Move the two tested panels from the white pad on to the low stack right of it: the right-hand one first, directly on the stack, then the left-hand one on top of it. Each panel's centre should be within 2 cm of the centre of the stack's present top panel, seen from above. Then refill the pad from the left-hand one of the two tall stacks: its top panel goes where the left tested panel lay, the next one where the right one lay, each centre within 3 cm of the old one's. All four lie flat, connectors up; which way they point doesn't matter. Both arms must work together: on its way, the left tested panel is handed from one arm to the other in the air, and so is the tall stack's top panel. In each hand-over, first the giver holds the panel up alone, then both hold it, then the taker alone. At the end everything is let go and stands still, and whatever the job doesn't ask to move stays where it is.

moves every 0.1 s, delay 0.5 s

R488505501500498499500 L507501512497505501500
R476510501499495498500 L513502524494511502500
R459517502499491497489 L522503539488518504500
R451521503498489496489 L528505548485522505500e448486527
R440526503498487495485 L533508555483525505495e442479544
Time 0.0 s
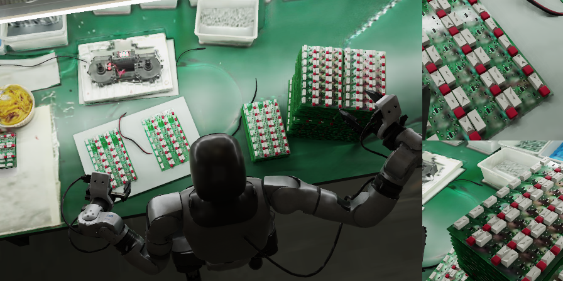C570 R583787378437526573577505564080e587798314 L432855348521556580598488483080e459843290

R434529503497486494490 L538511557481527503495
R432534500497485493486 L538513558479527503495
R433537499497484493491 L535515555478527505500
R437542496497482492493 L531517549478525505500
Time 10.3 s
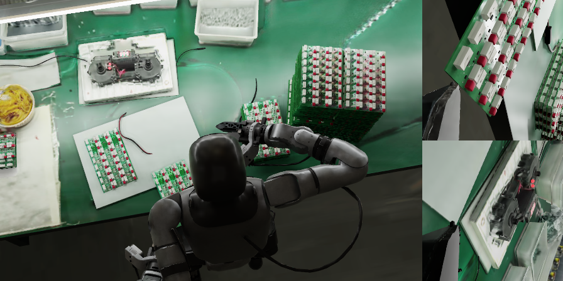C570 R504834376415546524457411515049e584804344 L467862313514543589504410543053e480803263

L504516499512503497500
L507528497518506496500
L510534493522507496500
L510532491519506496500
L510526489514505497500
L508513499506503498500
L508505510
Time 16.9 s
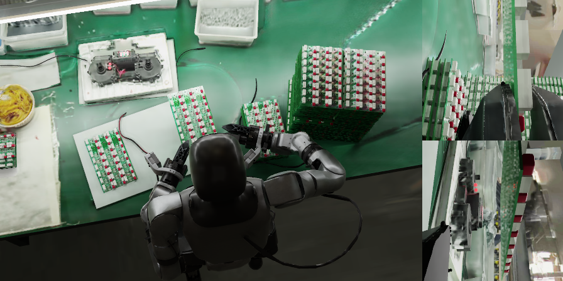C570 R504850382402501521499400503055e574827344 L481848373537503593497400504008e471842286

R497498499501500500467 L504488504505502500494
R497498498501499501487 L505488504505502499494
R498499498501499500493 L505487504505502499494
R498500497501499500493 L504488504505502499494
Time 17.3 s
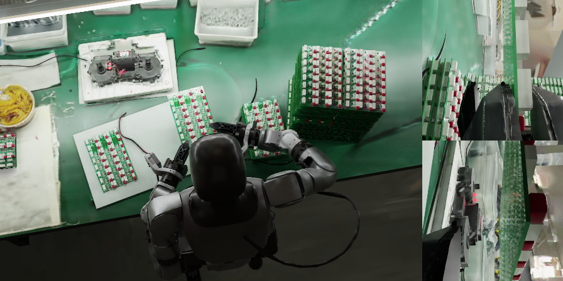C570 R496849384402502521499400503023e570829346 L481848373537503593497400505008e471842286

R498500497501499500492 L504488503505502499494
R498500498 L504487504505502499494
R498499498 L504487504505502499494
R498499498 L505487504505502499494
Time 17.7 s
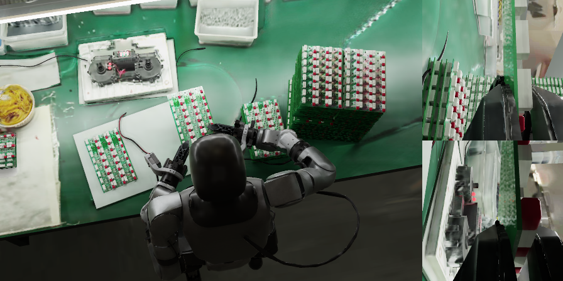C570 R496849384402501521500400503008e570829347 L481848373537504593498400505008e471842286

R497499497 L505487503505502499494
R497499497 L504487503505501499494
R498500497 L504487503505501499494
R498500497 L504488503505502499494
R498499498 L505487503505502500494
R498500498 L505488503505502499494
R498500498 L504487504505502499494
R498500498 L504488503505502499494
R498500498 L504487504505502499494
R498500497 L505488504505502499494
R498499498 L505487504505502499528
R498499498 L504487504505501499528
R498499498 L504487503504501499520
R498497499 L504488503504502500500
R498496499 L505489503504502500500
R498496499 L505490503504502499500
R498496499 L504490503504502499500
R498496499 L501490493504502499500
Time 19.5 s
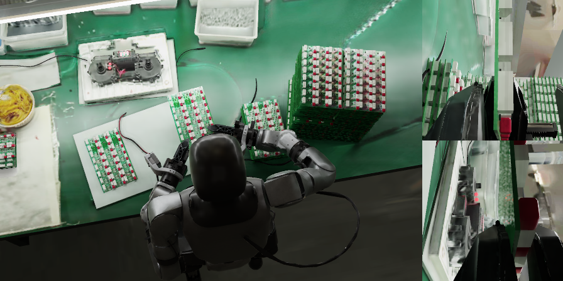C570 R496850384402502521498400503008e570830346 L481848374537503593498400504034e471842286

R498496499 L497490483504502499500
R498496499 L491489473504503502500
R498496499 L485488470505504504500
R510497500500502499493 L478490479504508511500
R522498502499505497493 L472493489504511518500
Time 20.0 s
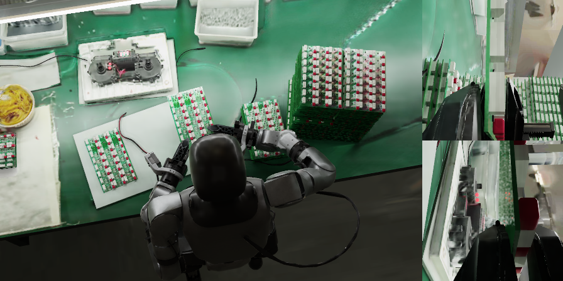C570 R496850384402502521498400503008e570830346 L481847373537502593497400503034e470841285

R539497504498509496493 L465498504503515526509
R546494506498511496493 L460502512501517531509
R555493504499512496493 L457504517500518535510
R558491503500512496493 L455507517500518536506e454489535
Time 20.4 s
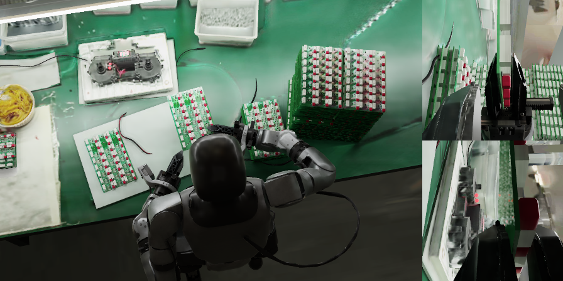C570 R496850384402503521497400502008e572828345 L475848362541505591503400504034e464836280

R560491500500510497493 L454508517500518536508e460485536
R560490498500508498493 L453509517499517537506
R554495497500506500493 L453510516499517538508
R550501496501504500493e505489491 L454510517499518537506
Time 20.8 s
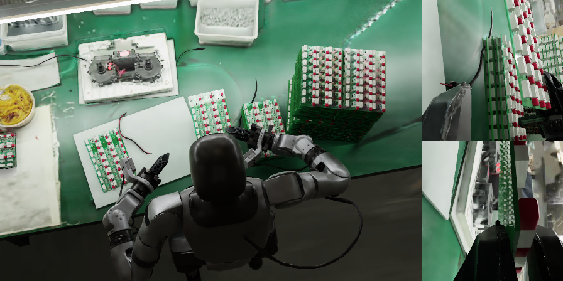C570 R516851383407515534487401508008e580819338 L461850365556525579544410497047e445831287

R538507496501503499493 L452508519500518537508
R530511496 L451508519500518538506
R517511498 L453508518500518537508
R510512499 L455507517500517536505
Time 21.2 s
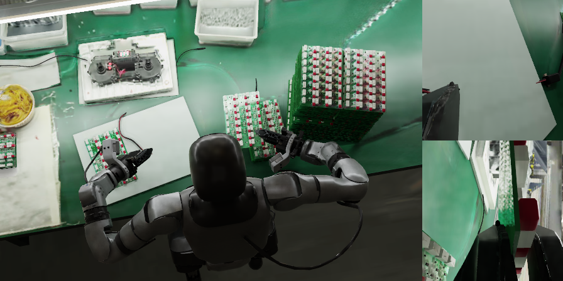C570 R537850381411518543485402510008e586811333 L447855370556551565576437484057e432824299

R505508499 L462503515500514529500
R504505499 L469500512501510523500
R503502499 L480495509502506514500
R502501499 L488491509503502508500
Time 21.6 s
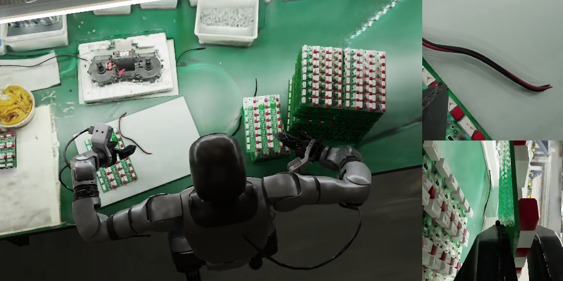C570 R545852380412518545484402509008e586810332 L434860375545571554589469467066e427817308

R502501499 L492487510504501504500
R502501500 L493485511505500503500
R502501500 L494485511505500503500
R503501499 L495485511505500503500
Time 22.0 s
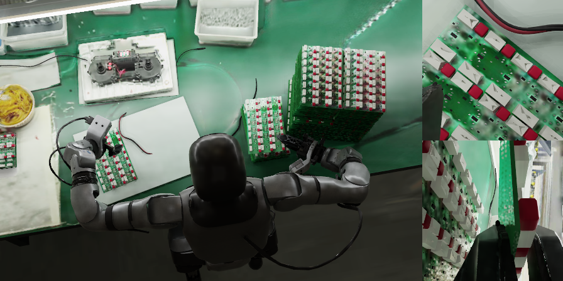C570 R546854380412518545484402509008e586812332 L425865377532582547589491454068e426815314

R503501499 L495485511505500503500
R503501499 L495485511505500503500
R503501499 L495485511505500503500
R503501499 L495485511505500502500
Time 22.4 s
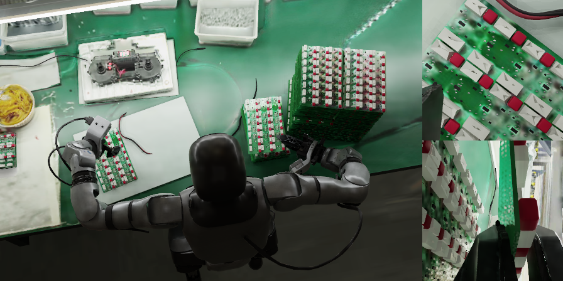C570 R546854380412518545484402509008e586812332 L424865377532583546588492454068e426815315

R503501499 L496488509504499502500
R503501500 L496489508504499502500
R502501500 L496489507504499502500
L496489507504500501500
L496489507504500501500
L496490508504500501500
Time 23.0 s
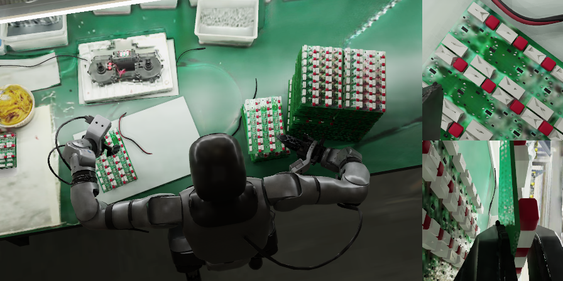C570 R546854380412518545484402509008e586812332 L424864378531583546588493453068e426815315

L496490508504500502500
L496490507503500502500
L497490507503500501500
L497490507503500501500
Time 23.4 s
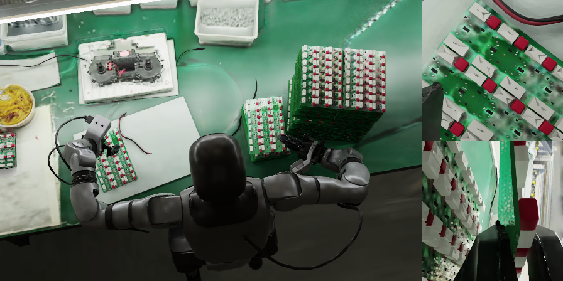C570 R546854380413518545484402510008e586812332 L424864378531583547588493453068e426815315

L497490507503500501500
L497491507503499502500
L496491507503499502500
R500504501 L497490507503500502500
R500508502 L497490507503500501500
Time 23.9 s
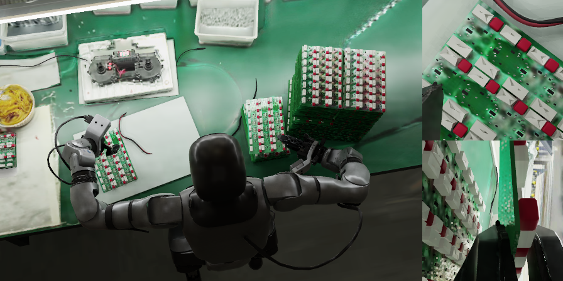C570 R546854380413519545484402510008e586812332 L424864378531583547588493453068e426815315

R499510502 L497490507504500501500
R499510501 L496490507504500502500
R500508500500500500514 L496491507504499502500
R500506500500500500505 L497490507503500501500
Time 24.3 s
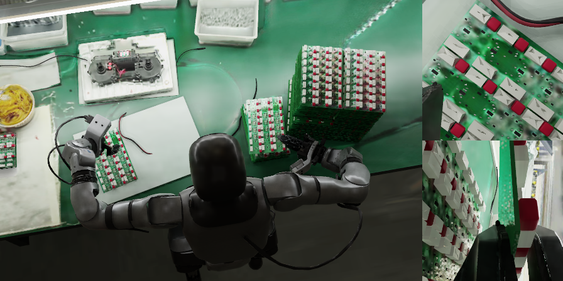C570 R546855380413519545484402510008e585812332 L424864378531583547588493453068e426815315

R501505500499500499514 L497490507503500501500
R500505500499500499508 L497490507503500501500
R511503494499500499506 L496491507503499501500
R523501489 L496491507503499502500
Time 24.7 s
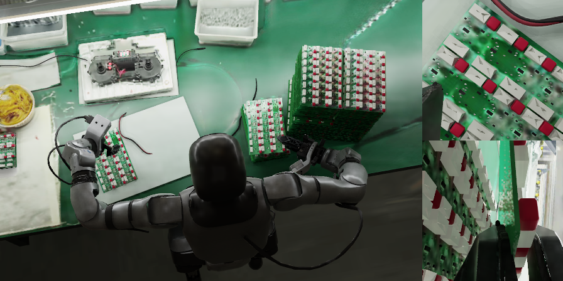C570 R546858380413519545483402510010e585814333 L424864378531583547588493453068e426815315

R531500485 L496491507503499502500
R532500484 L497491507503500501500
R522494487496500493500 L498491506503500501500
R513488491493500487500 L497490507504500501500
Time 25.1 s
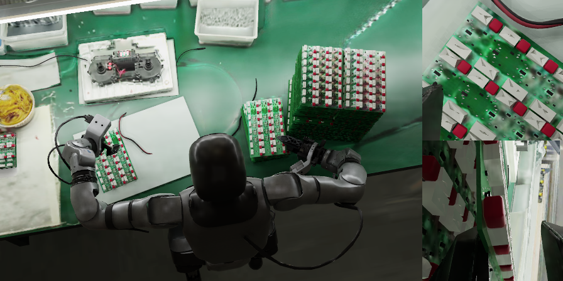C570 R547859380413520545483402510023e584815333 L424864378531583547588494453068e426815315

R493481496486501485500 L497490507504500501500
R479480500482502485500 L497489508504500501500
R459486498475505491507 L497490507503500502500
R444493498471509496507 L496490507503500502500
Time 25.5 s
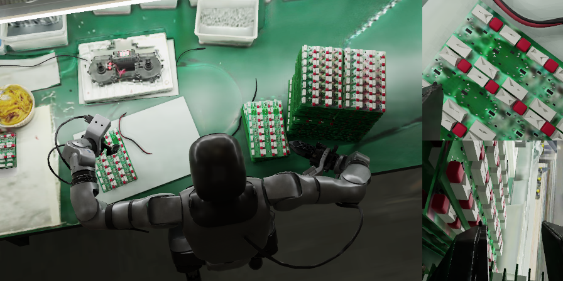C570 R558859374414524544479403512023e586809333 L424864378531583547588493454068e426815315

R434500496467512500510 L497490507503500501500
R432505494464513501506 L497490507504500501500
R431507491462514501508 L496491507504499502500
R432509487460513500506 L496491507504499502500
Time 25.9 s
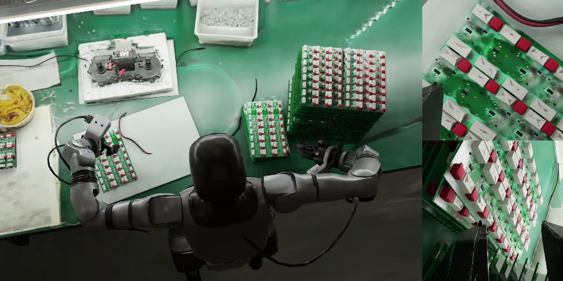C570 R552853372423553535460417538028e587795333 L424864378531583547588493454068e426815315

R434511484458512499509e488564517 L497490508503500501500
R436514483458511498506e473568529 L497490507503500501500
R438515482462509496507 L497490507503500501500
R440517483467508495505 L497492506503500501500
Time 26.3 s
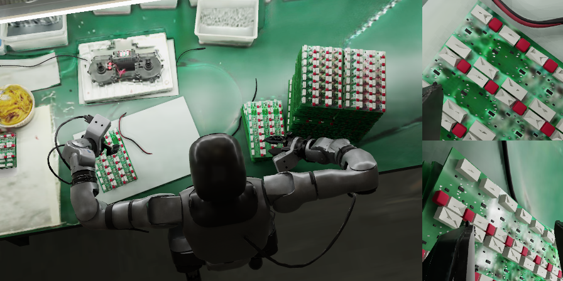C570 R531854374426562526468434568037e585797336 L424864378531583547588493453068e426815315

R441519482474506495500 L497491506503500501500
R441519486481505495500 L497491506503500501500
R445518490487504495500 L497491506503500501500
R446516492490503496500 L497491506503499502500
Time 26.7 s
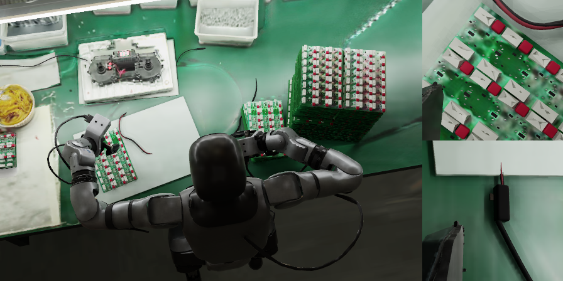C570 R505856373425566507482469594047e578818344 L424864378531583547588494454068e426815315

R458512494493502497500 L497491507503499502500
R466508496496501499500 L497491506503500501500
R482503498 L496490507504500501500
R489498498 L496490508504500501500
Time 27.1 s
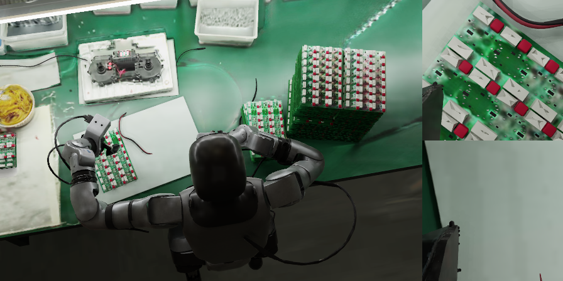C570 R482861368426567494488495599050e558831355 L424864378531582547588493453068e426815315

R494494499502498502500 L496490508504499502500
R494493499502498502500 L496490507503499502500
R494492498502498502500 L498490507503500501500
R494493498502498502500 L497490507503500501500
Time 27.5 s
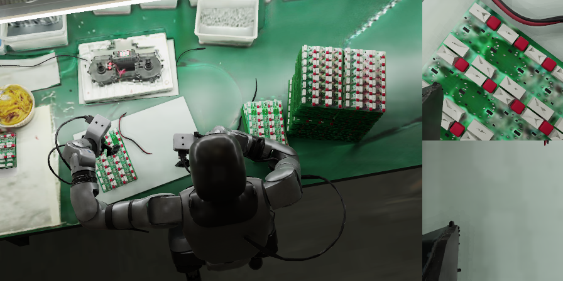C570 R471866367428569491492504600050e546834357 L424864378531583547588493453068e426815315

R494493498502498502500 L497490507504500501500
R494493498502498502500 L496491507503500501500
R494492498502498502500 L497491507503500501500
R494492498501498502500 L496490507503499502500
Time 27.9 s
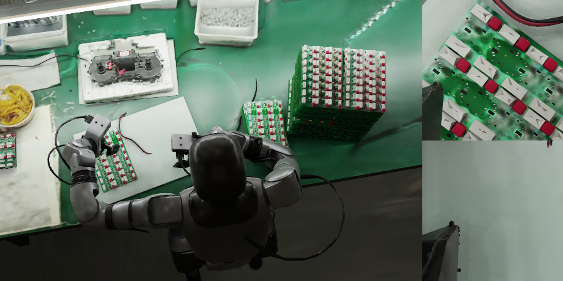C570 R471867367428569491492504600050e544834357 L424864378531583547588493453068e426815315

R494492498501497502500 L497491506503500502500
R494492497501497502500 L497491506503500501500
R494492498502498503500 L497490507504500501500
R494493497502498503500 L496490507504499502500
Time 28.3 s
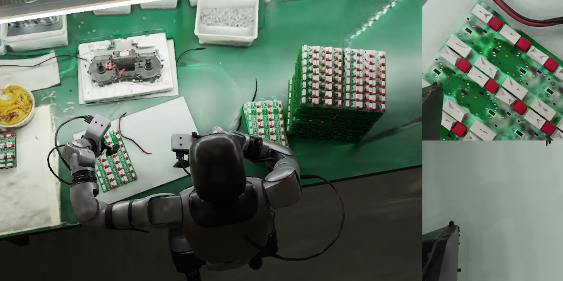C570 R471867367429570492492504600050e544834357 L424864378531583547588493453068e426815315

R493492497501498503500 L497490507504499502500
R494493496501498502500 L497490507503500501500
R494493497501498502500 L497490508503500501500
R494493497501498502500 L496490507503500501500
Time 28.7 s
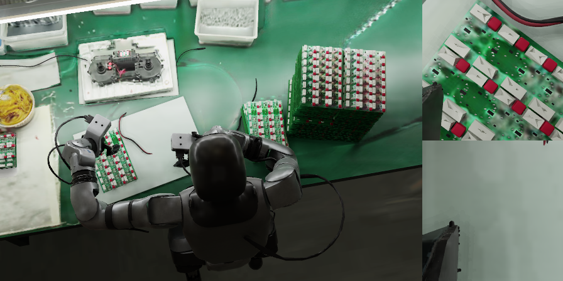C570 R471867368429570492492504600050e544834357 L424864378531583547588493453068e426815315

R494493497501498502500 L497491506503500501500
R494493497501498502500 L497491507503500501500
R486505496501497502500 L500502518495499506500
R479518495501496503500 L503513528486498510500
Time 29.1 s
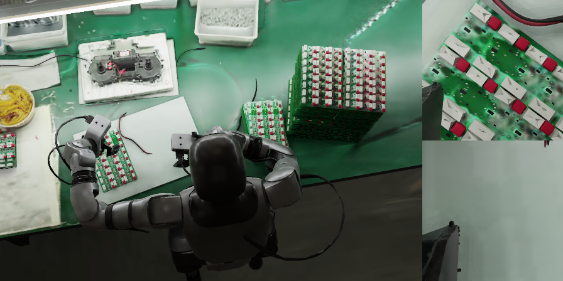C570 R471867368429570492492504600050e544834357 L424864378531583547588494454068e426815315

R480522496502496503500 L502525526482497511500
R486520497502497502500 L497533514483496511500
R491513496502497502500 L493528506490497507500
R493509495501497502500 L493517506497498505500
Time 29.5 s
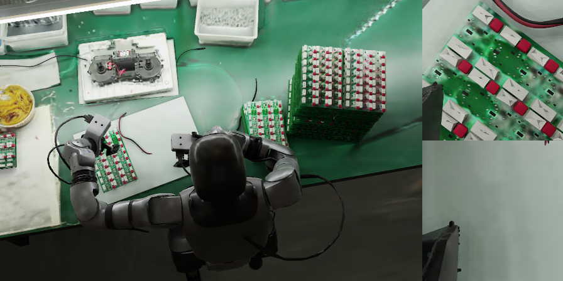C570 R471868367429570492492504600050e543834357 L425864380530583546588494453068e427816319

R496508494 L494506505
R497506493 L497502504
R498505493 L500502497
R499505493 L501502490
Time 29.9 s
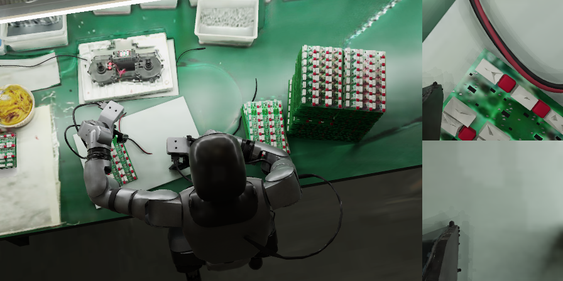C570 R466875368427568492491502600049e541835356 L428874388521593530589495455068e431819331

R499505493 L503502479
R499505492 L504502469
R499505493 L507502464497499499500
R499505493 L509501464497499498500
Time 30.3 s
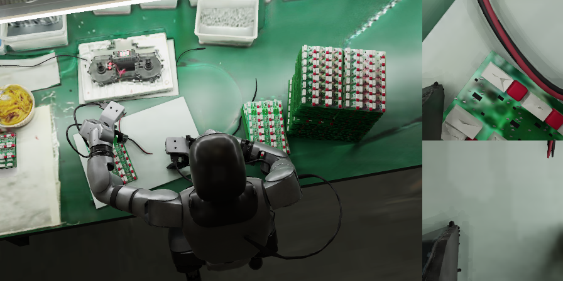C570 R465875369425566491489501599049e540836355 L427875388520593532589497454067e431820331

R499505492 L509501463497498498500
R500500500500500500500 L500500500500500500500
L500500500500500500500
L496503505
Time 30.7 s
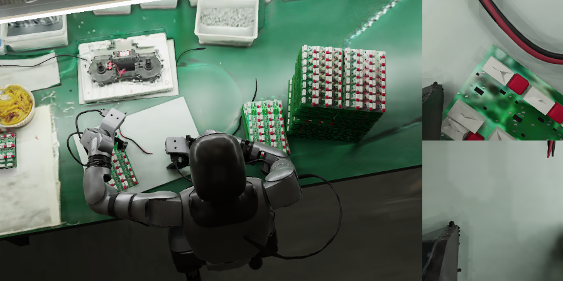C570 R465875369425566491489501599049e540836355 L427875381517592534589500454068e429820324

R500502498 L501502509
R500502498 L497501509e502503507
R500502498 L500501508
R500502498 L501500507503501501500
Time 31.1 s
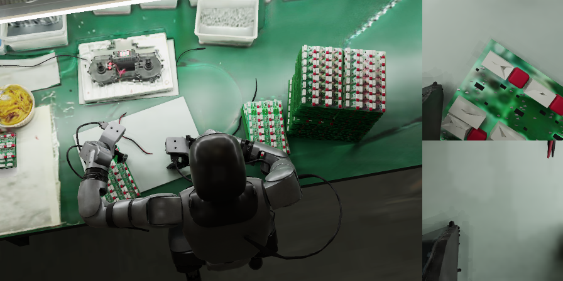C570 R465875369425566491489501599049e540836355 L427875374518594530589497455067e427818317

R500502498 L500499507503500502500
R500502498 L502499502503500501500
R500502498 L502499496503499501500
R500502498 L504499489
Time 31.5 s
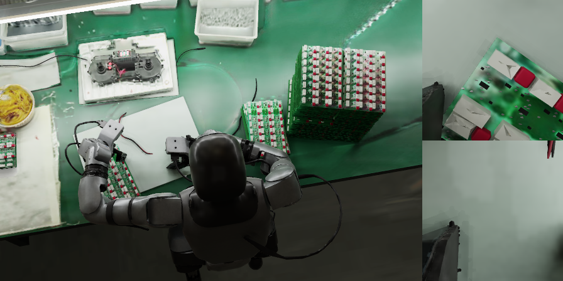C570 R465875369425565491489501599049e540836355 L427875373519594529590496456067e427818319

R500502498 L506499481501499498500
R500502498 L506500477
R500502497 L506499477
R500502498 L506500477
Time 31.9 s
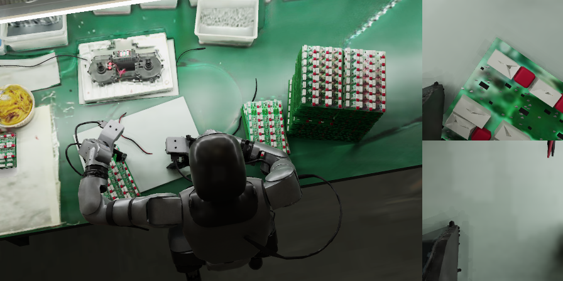C570 R465875369425565491489501599049e540836355 L427875373517593531589499455068e427818317

R500502498 L507500476
R500502498 L507500476
R500502498 L507500475
R500502498 L505501479
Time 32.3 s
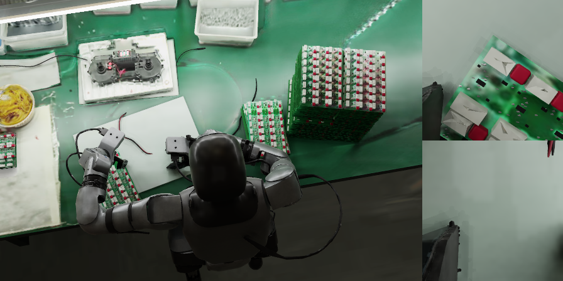C570 R465875369425565491489501599049e540836355 L428875367517592534589500455069e426816310

R500502498 L504501483
R500502498 L502501489
R500502497 L502501493
R502492498 L501491497501499499500
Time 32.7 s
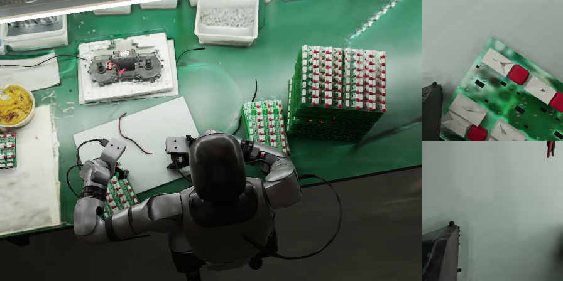C570 R465875369425565491489501599049e540836355 L430875358517592535590500456068e427813303

R504482498 L501481498504499498500
R506468499502498500500 L502471494510503503500e509492473
R503455499505495503500 L502463495516506509500e516493462
R500449500513489507500 L504463485522513522500
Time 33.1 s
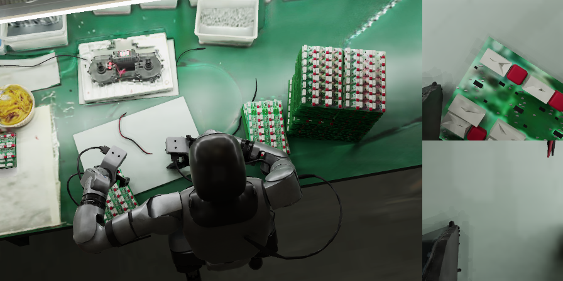C570 R465875369425566491489501599049e541835356 L430875355517592535590500456069e427811298

R501452502519485508500 L504467476524516531500
R500457505526481509500 L507473467524520537500
R498460505531478511500 L510476467525522539500
R497462504534476512500 L516485462523523539491
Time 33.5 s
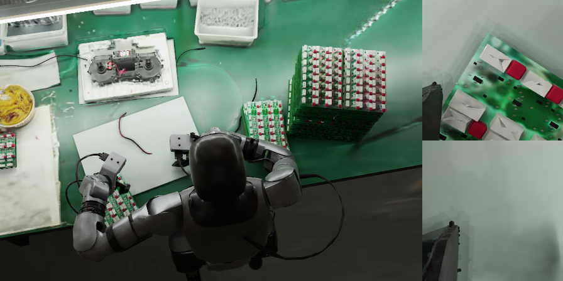C570 R470869371428569494490499600050e544833358 L432871347518591537590500456069e432808289

R497462504535475512500 L521494458521524537491
R497462504535475511500 L523503455517523533488
R499462504535475511500 L524508451515521530492
R499463504535475511500 L521508458511516523494e525516498
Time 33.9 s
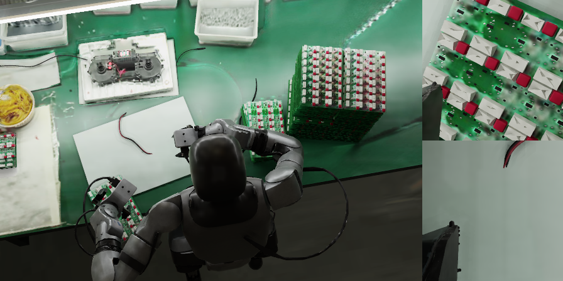C570 R472856374424565498474472593050e550827362 L432864331491581558574544449069e449802270

R500464506535475511500 L517507466508512517500e517516500
R499465506534476510500 L510504481504506509500
R500466507532478510500e501488504 L504502489501503504500
R499471505526483508500e499492503 L502500496
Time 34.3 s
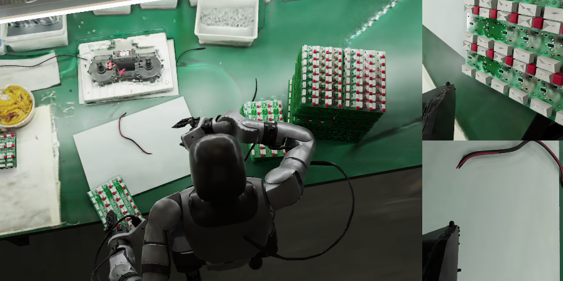C570 R474844379417556502456433559050e557819366 L436863314475553581528584454053e467800263

R499476505521487507500 L501499497
R498483503513492505500 L500499498
R497487501507496503500 L500499498
R496490500503498502500 L500500498
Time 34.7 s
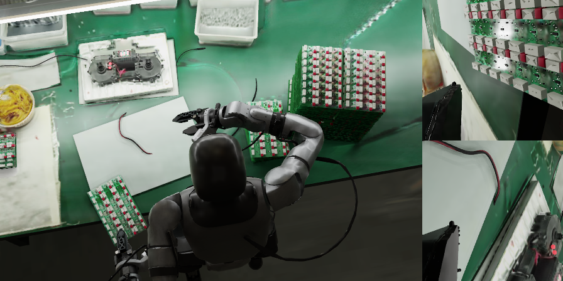C570 R475835382412548500452414518050e560814367 L439865308477545586514589457051e471804263

R496490500502499502500 L500499498
R496490500502499502500 L500500498
R496490500502499502500 L500499498
R496490500502499502500 L500499498
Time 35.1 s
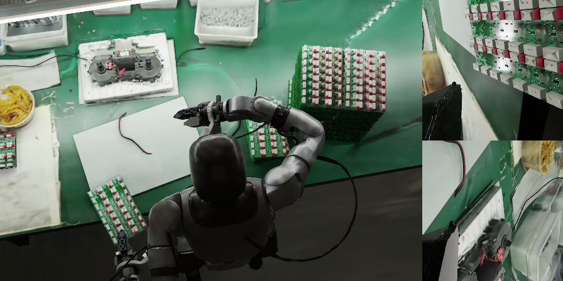C570 R476832383411546499454411503050e560813367 L439865308477545586514589457051e471804263

R496490500502499502500 L500500498
R496490500502499502500 L500500498
R496490500502499502500 L500499498
R497493499 L500500497
R498496498 L500499498
R498498498 L500499498
R498498499 L500499498
R498498499 L500499498
